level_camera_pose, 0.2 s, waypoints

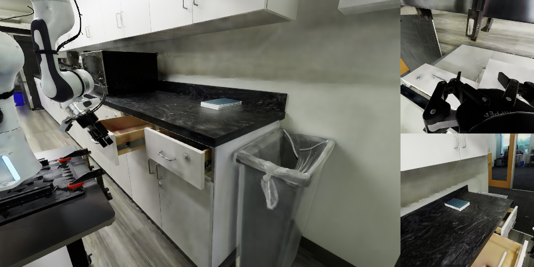R -408 342 785, 53 85 -3, -64 42 64, 88. Camera 248, 0 34 94, 100 -1 0
R398585446553585497436542564088

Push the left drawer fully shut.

R405586454555584499437542565088
